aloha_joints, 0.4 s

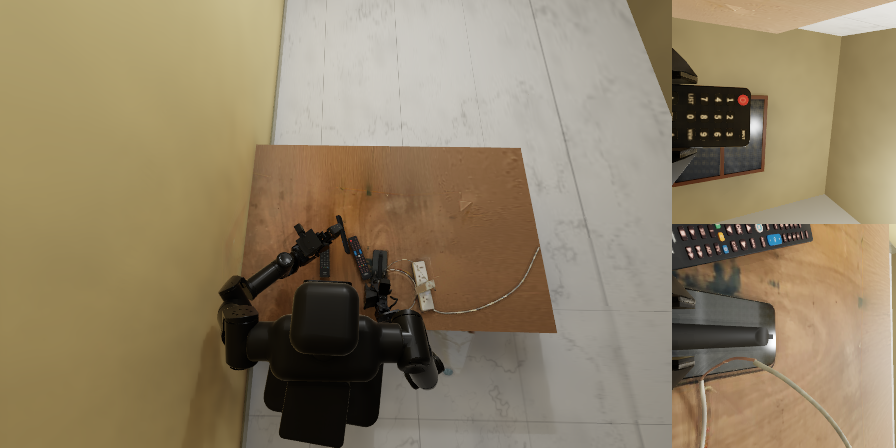R joints 30 -20 26 -77 -24 -18 -22, 268 -238 27, 83 -7 -55, -8 -100 0, 33. L joints -18 29 -62 -75 122 12 -36, 442 -33 257, 57 -80 17, -5 17 98, 44. Camera 66 -30 1509, 30 1 -95, 2 -100 -1
[-0.312, 0.505, -1.081, -1.313, 2.135, 0.204, -0.628, 0.43, 0.525, -0.353, 0.454, -1.346, -0.420, -0.321, -0.390, 0.31]

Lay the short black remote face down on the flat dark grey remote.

[-0.312, 0.505, -1.081, -1.313, 2.135, 0.204, -0.628, 0.24, 0.658, -0.481, 0.442, -1.660, -0.495, -0.189, -0.446, 0.33]
